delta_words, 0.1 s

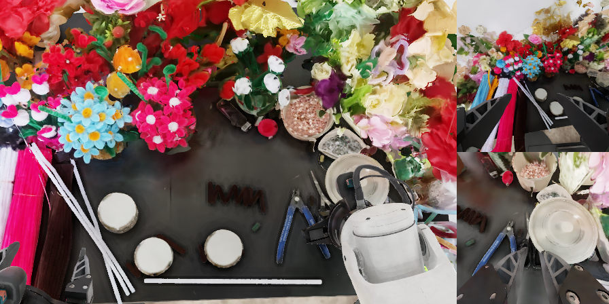R 172 1022 229, -10 91 39, 97 0 25, 21. L -228 820 133, 9 62 78, 99 0 -11, 81. Camera 1057, 0 95 31, 100 0 0

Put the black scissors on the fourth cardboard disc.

R right 0 close 1 L left 4 up 4 near 1 tipaway 0 open 1
